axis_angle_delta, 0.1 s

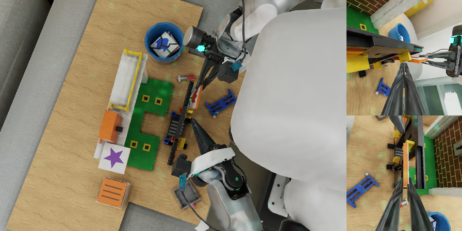R 218 -94 150, 20 73 -65, 92 8 38, 6. L 204 -7 146, 68 -69 -26, -20 -51 84, 0. Camera 202 130 955, 6 -17 -98, -94 -34 0

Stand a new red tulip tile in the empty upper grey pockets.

right position: 0.1 -0.1 -0.4; rotation: 0.25 0.97 0.01 0.6; gripper: 0.0
left position: 0.0 0.0 0.0; rotation: 0.67 0.69 0.29 0.1
